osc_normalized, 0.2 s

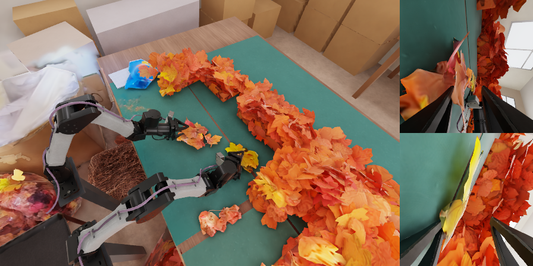R 687 -220 44, 93 16 -33, 25 40 88, 70. L 560 58 67, 87 -33 -37, 35 -13 93, 42. Camera 323 -406 838, 31 44 -84, 81 -58 0

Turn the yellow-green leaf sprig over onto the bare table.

[-0.157, -0.021, 0.001, 0.000, 0.000, 0.000, -0.57, 0.034, -0.016, -0.003, -0.002, 0.001, -0.004, 0.06]
